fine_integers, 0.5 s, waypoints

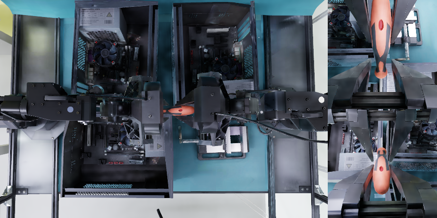R -1 -35 347, -1 72 -70, 100 1 -1, 21. L -2 3 312, 0 -71 -70, -100 -1 1, 29. Camera -19 14 830, 5 -2 -100, -1 -100 2
-119,-3540,34707,-17471,-17500,-7248,2106,-171,312,31246,17652,-17481,7286,2852

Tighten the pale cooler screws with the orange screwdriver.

-119,-3491,34758,-17550,-17486,-7262,4572,-171,249,31058,17672,-17578,7206,0
